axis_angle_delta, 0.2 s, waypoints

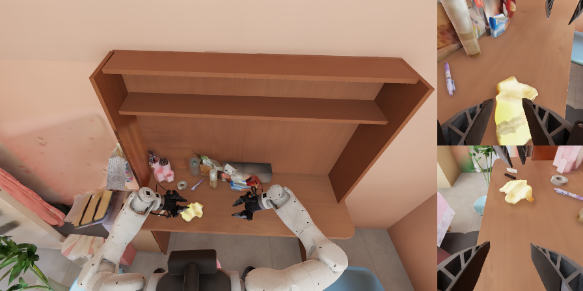R 423 -161 99, 6 78 -62, 100 -9 -1, 49. L 461 94 96, 26 -70 -67, -94 -35 1, 36. Camera -119 -59 1170, 68 -2 -73, -2 -100 1

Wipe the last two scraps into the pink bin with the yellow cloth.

right position: 0.0 -0.4 0.6; rotation: 0.51 -0.58 -0.63 1.0; gripper: 5.0
left position: 0.0 -0.4 0.0; rotation: 0.25 -0.86 -0.44 0.2; gripper: 3.5
